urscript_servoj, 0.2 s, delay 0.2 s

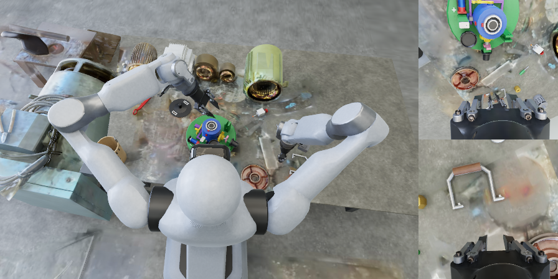R joints 71 51 -148 111 -103 28 14, 359 -372 81, -1 -10 -99, -91 42 -3, 29. L joints -54 -48 70 -97 130 -21 -66, 433 -22 387, -3 -56 -83, 89 -40 24, 42. Camera -170 2 1291, 46 0 -89, 2 -100 1
servoj([1.2446, 0.8927, -2.5746, 1.9341, -1.8051, 0.4970, 0.2426]) # right
rq_move(172) # right
servoj([-0.9358, -0.8434, 1.2292, -1.7012, 2.2676, -0.3622, -1.1560]) # left
rq_move(137) # left

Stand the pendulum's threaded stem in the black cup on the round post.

servoj([1.2199, 0.8705, -2.8191, 1.8911, -2.0620, 0.6657, 0.2985]) # right
rq_move(135) # left
